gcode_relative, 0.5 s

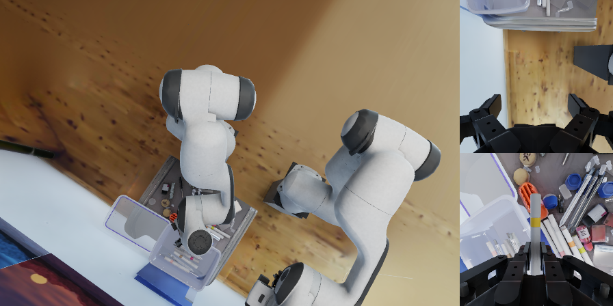R 348 -101 144, 17 -17 -97, -85 48 -23, 12. L 340 224 318, 4 1 -100, -100 4 -4, 85. Camera 139 -35 1259, -14 -8 -99, -49 87 0

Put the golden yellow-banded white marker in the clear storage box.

T1 G91 G1 X49.0 Y17.1 Z-0.2 A-2.5 B-5.6 C11.2 S0.3
